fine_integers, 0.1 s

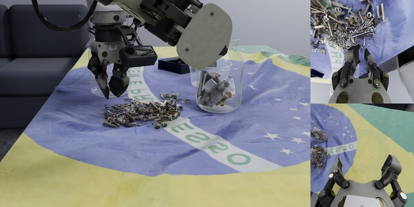R 455 -350 205, 78 20 -59, 24 -97 -2, 121. L 334 31 45, 1 -1 -100, -88 -48 -1, 11. Camera 371 -774 266, 7 95 -29, 100 -7 0
45488,-34993,20477,-26733,-3099,-13608,12060,33389,3067,4507,27014,-15974,245,1092

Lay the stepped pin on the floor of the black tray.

45488,-34993,20477,-26733,-3099,-13608,12060,33119,2800,3879,26925,-16022,42,1059
